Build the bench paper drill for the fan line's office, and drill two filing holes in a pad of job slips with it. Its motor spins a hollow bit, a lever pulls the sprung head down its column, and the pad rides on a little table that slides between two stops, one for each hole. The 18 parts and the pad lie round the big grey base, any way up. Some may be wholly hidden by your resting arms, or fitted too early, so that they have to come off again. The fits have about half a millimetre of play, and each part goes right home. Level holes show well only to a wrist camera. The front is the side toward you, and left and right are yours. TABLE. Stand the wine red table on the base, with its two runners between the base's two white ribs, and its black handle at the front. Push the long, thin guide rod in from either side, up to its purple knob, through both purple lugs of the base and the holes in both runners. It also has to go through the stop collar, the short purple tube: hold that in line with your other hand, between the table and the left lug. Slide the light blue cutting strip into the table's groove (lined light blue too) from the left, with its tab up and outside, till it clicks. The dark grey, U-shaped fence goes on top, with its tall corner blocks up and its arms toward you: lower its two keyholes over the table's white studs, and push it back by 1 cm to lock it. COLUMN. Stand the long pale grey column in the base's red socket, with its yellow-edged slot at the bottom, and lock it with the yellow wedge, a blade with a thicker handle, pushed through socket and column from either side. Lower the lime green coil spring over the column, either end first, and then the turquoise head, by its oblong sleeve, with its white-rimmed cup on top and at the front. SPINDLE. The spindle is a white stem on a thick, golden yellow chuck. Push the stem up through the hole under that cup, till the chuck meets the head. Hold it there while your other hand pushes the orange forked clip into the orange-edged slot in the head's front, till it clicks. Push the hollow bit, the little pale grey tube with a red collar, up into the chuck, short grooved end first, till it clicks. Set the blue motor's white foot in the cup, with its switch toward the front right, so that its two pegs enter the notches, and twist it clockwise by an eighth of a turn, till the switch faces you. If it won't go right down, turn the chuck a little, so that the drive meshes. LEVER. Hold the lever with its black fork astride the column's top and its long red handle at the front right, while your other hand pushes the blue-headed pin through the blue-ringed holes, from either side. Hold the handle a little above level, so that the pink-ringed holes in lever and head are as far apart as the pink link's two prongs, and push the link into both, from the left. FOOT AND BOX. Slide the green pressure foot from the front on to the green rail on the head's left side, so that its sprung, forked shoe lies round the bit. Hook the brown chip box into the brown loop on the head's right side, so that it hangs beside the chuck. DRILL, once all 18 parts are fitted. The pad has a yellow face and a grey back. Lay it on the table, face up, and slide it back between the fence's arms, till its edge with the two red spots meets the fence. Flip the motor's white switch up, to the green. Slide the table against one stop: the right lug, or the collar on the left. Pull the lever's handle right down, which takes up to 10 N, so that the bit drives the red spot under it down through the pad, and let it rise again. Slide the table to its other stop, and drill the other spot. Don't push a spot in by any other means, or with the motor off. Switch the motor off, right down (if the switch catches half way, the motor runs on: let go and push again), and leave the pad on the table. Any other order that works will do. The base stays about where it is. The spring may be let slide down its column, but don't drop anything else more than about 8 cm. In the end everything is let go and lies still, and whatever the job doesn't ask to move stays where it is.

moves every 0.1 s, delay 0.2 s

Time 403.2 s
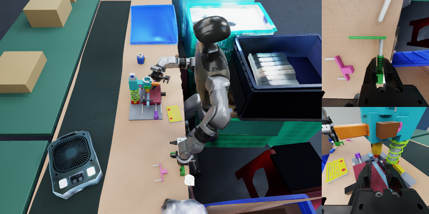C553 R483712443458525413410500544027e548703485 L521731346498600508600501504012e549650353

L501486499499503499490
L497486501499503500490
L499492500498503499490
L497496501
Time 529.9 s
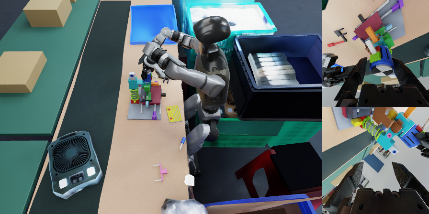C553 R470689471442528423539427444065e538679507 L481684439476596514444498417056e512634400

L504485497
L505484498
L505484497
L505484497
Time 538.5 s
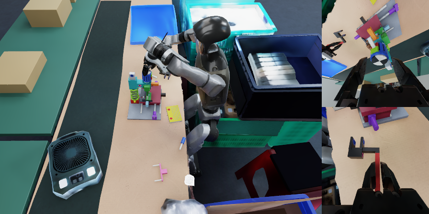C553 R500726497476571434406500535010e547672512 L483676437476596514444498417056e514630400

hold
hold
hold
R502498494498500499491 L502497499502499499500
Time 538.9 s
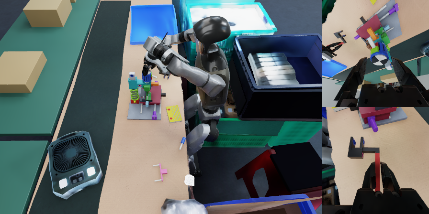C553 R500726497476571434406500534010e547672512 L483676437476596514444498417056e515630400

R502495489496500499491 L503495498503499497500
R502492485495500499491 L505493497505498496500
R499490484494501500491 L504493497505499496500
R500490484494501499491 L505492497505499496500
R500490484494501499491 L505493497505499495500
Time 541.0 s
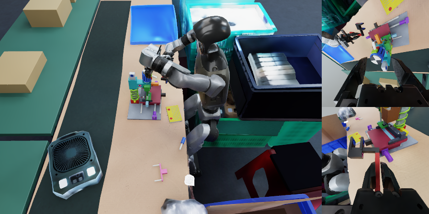C553 R503718472476547415408517535010e552671512 L488671430494592538455532417056e515632386

R504496483493501498491 L506500499506501495500
R504495481492501498491 L506500499507500495500
R505494481492501498491 L507500499507500495500
R505494481492501498491 L507500499507500495500e498511489
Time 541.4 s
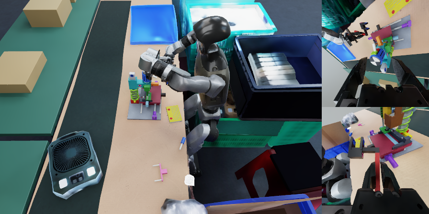C553 R504717467476542412409521535010e552672512 L489671429498590544458539418056e515634383

R505494481492501498491 L506501499506500495500e498512490
R504495484494500498491 L506497502506501496500
R504495484494500498491 L505496501506501497494
R505494483493501498491 L506499500507500496494
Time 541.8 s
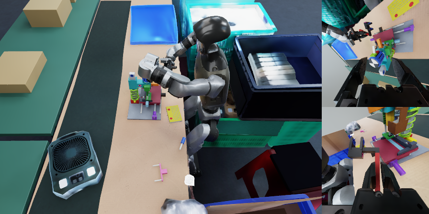C553 R505715462475535410409525534010e553673512 L490672428502587549461546420056e515637379

R504492481492501499491 L506500499508500495500
R505491481492501499491 L506500499507500495500
R505491481492500498491 L505500498506500495500
R506491481491500498491 L506500498507500495500
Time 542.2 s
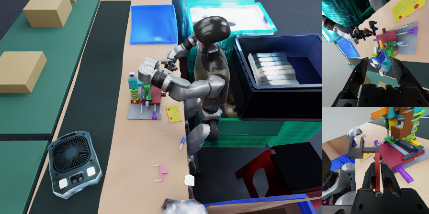C553 R505713457474529408410528534010e554675511 L491672427505583555465554423051e515639377

R505494485493500498491 L506499500506500496500e500510493
R504492486493501499491 L506499500506501496500
R505490485493501499491 L506497501507501496500
R505488483492501498491 L506497500508500496500
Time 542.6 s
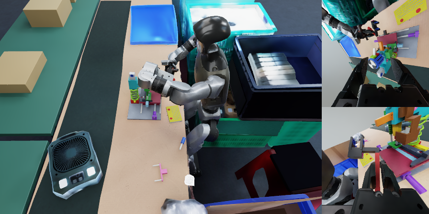C553 R506711453473523406411532533010e554676510 L492673425509580560469559425051e515642374

R505488482491500498491 L505498499508499496500
R506489482491500498491e506510496 L507498500508500496500
R506488482491501498491 L506499499507501496500
R505491487495500499491 L505499499505501497500
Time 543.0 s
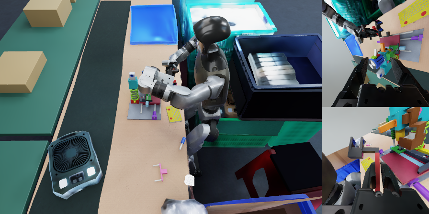C553 R507708448472515405412536532010e555678510 L493673424511574566474567430051e516645372

R504490488495500500491 L505499500505501497495e500511495
R504488487493500500491 L505498499507500496495e501513493
R505485485491501500491 L506497500508500495500
R506485484491501499491 L506495500508500496500
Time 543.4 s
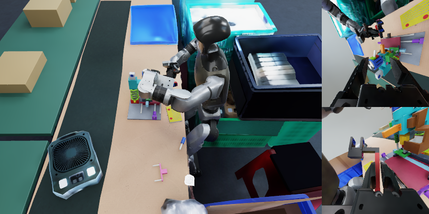C553 R507705444470509405413538531010e557680509 L494674423514570570478571433046e516647370

R506484484491501499491 L506497499508500496500
R506484484491500499491 L506497499509500496500
R506484486491501499491 L507497499509501496500
R507483486491501499491 L507497499508501496500
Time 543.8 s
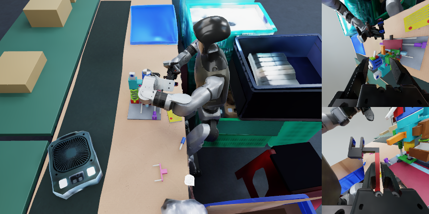C553 R508701441468502405414541530010e557682508 L495674422515565574484576437046e517650368

R507482487491501499491 L506497499508500495500
R507481486490501500491 L506497499509500495500e503516494
R506481487490501500491 L506498499509500495500e504517494
R506483488491501499491 L505494500509500497500
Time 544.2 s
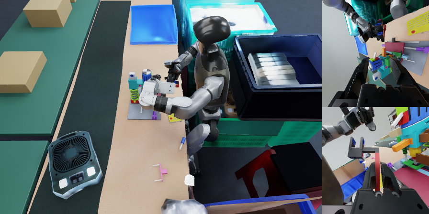C553 R508697437466495406415544529010e559683507 L496675420518559579489581442046e518653366

R507484489491502500491 L506494500509500497494
R508482488489503500491 L507497497511499495494
R508481488488504501491 L508498497512499493500
R509482489489502502491 L507497497511499494500
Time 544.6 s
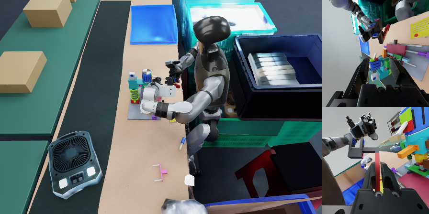C553 R509691434461484409417548528010e560686505 L498676419519549585497587451041e520659364

R508488492493501501491 L508497496514498492500e508520494
R507492494496499501491 L509498494517497490500e511526493
R506495495 L510497494520497489495
R505495496 L510495495521498490495
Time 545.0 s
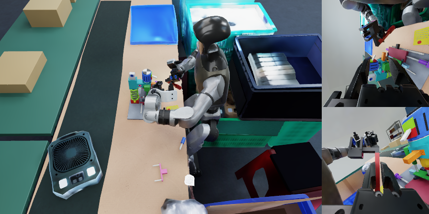C553 R510688432458477412417550527010e562688503 L500679417521535592510592463041e523665362

R505495496 L510497495521497489494
R505495496 L509497495521496489500
R505496496 L510496496520496489495
R503497498 L510496497521497489500
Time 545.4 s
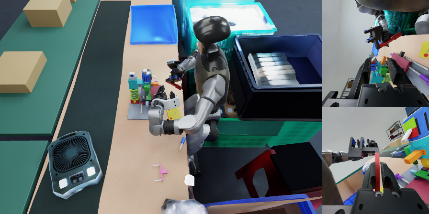C553 R510688432459476412417550526010e563689502 L503681415519510598527595485033e528675361

R502499499 L510497499520497489500
L509496500520496490500
L507496500513498494500
L507497503510499496500
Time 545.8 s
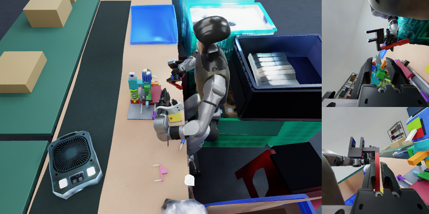C553 R511687431459475412417549525010e563689502 L506681414513484598543590509030e533685362

L507497505510499495500e515520508
L508499506511499494500e518523511
L507498504509499495500
L505498504505500498500
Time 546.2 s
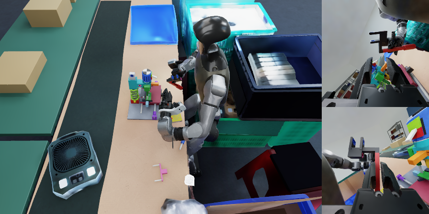C553 R511687431459475412417549525010e563689502 L508682416508470595550584522030e538690364

L506498506503500499500
L505498507503500499500e510512508
L506499506503501499500e511512509
L505498505502501499500
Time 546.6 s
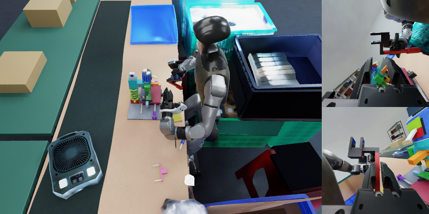C553 R511687431459475412417549525010e563689502 L508682417505465594552581527030e541695367

L505498505502501499500
L506499506
L506499506503500499500
L506499506e509509509
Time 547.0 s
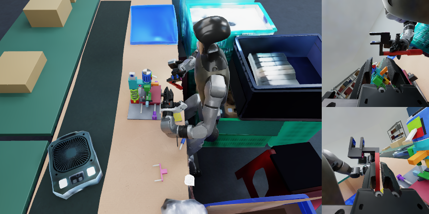C553 R511687431459475412417549525010e563689502 L508682419504462593553579530030e543698370

L506499507503501499500e509509510
L506498506502501499500
L506499505
L506499503
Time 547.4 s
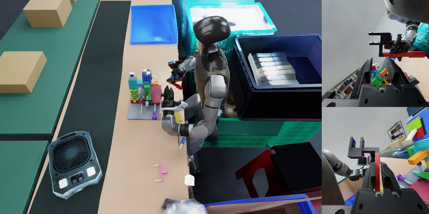C553 R511687431459475412417549525010e563689502 L509682421502459591555577533030e545700372

L505498502
L505498502
L505498502
L505499501
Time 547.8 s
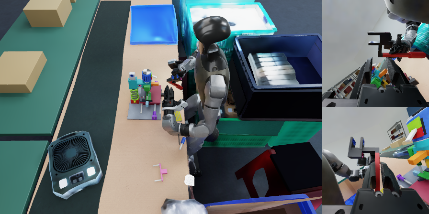C553 R511687431459475412417549525010e563689502 L509682421502460591555577533030e545701373

L503499501
L502499501
L502500501
hold
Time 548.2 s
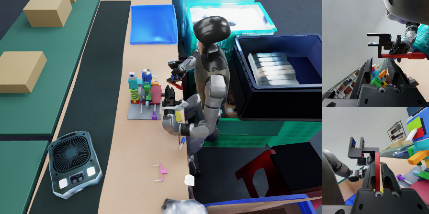C553 R511687431459475412417549525010e563689502 L510681422503459591555577533030e546701373

hold
hold
L501498504
L501497507501500500500
L501496509
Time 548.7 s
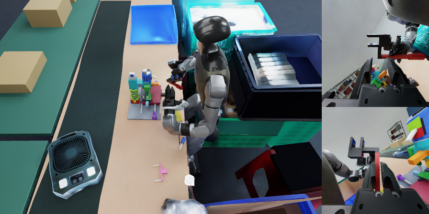C553 R511687431459475412417549525010e563689502 L510681422503459591555577532030e546701373

L500496508
L501496507
L501497506500499500500
L500497505
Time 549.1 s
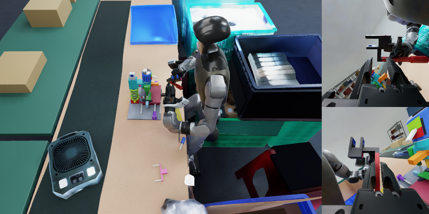C553 R511687431459475412417549525010e563689502 L511680425503458591555577533030e547702375

L500497505
L499497505
L500497505
L500497505
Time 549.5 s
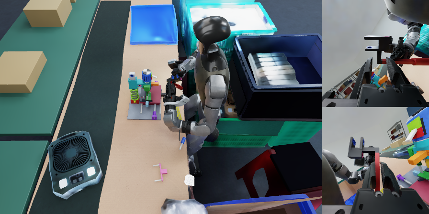C553 R511687431459475412417549525010e563689502 L511679427503458591555577534030e547703376

L500497504
L499497504
L499497504
L500497505
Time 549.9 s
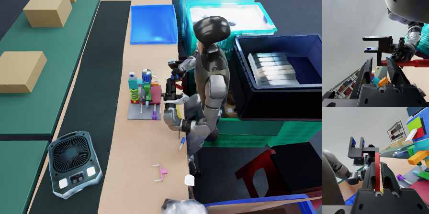C553 R511687431459475412417549525010e563689502 L511678429503458591555577533030e547703377

L500497505e502503507
L500497505
L500498504
L500499502
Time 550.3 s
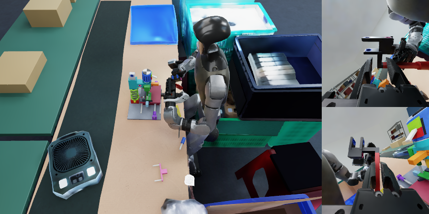C553 R511687431459475412417549525010e563689502 L511677430503458591555576534030e547704378

hold
hold
hold
L500500500500500500470
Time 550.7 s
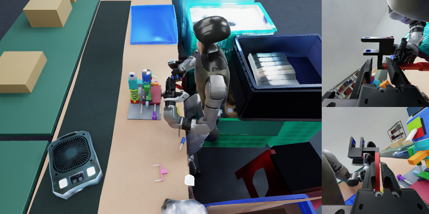C553 R511687431459475412417549525010e563689502 L511677431503458591555577533030e548704379

L500500500500500500470
L500500500500500500485
L500500501500500500491
L500500501500500500491
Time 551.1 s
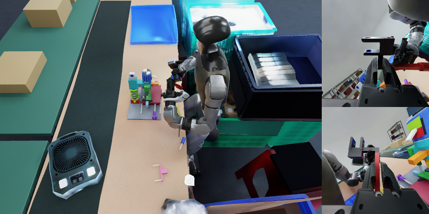C553 R511687431459475412417549525010e563689502 L511677431503458591555577534009e548704379

L500500500500500500491
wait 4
R500500500500500500515
R500500500500500500515
R500500500500500500512
hold
hold
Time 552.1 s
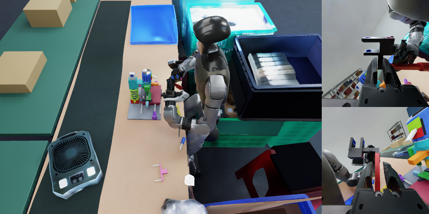C553 R511687431459475412417549525023e563689502 L511677431503459591555577533009e548704379

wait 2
R503502507
R506504513
R505505516
R502503512
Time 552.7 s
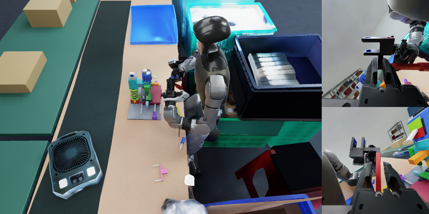C553 R513687433460475412416549524024e564688503 L511677431503459591555577533010e548704379

R501503510
R501503510
R501504510
R501504509
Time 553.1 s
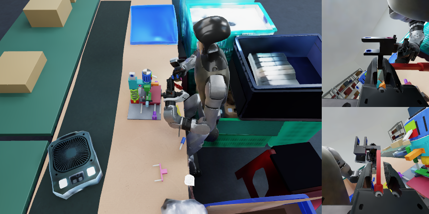C553 R514688436460474412416548524024e566685504 L511677431503459591555577533010e548704379

R501504508
R500503508
R500503508
R500503508
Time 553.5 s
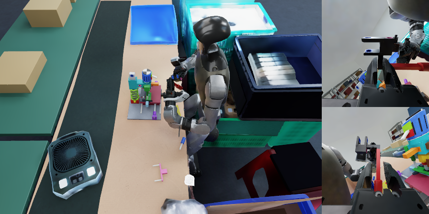C553 R515689438460474412416548524024e567684504 L511677431503459591555577533010e548704379

R499503506
R498502504
R498502502
R498502502
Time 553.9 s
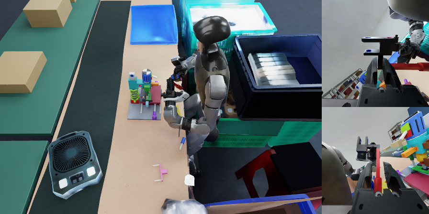C553 R516689440460474412416548524024e568683505 L511677431503458591555577534010e548704379

R499502502
R499502502
R498502502
R499501501
R499501501
hold
